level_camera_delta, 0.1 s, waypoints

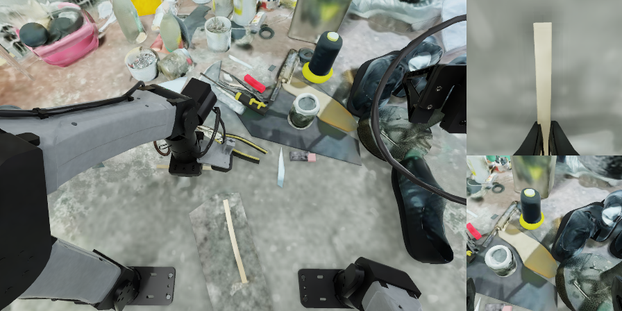R 284 239 214, 3 52 85, 100 -2 -2, 98. L -104 538 208, -1 100 0, -5 0 -100, 8. Camera 551, -1 92 40, 100 1 0

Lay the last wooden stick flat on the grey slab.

R500500500 L500496500493500501494
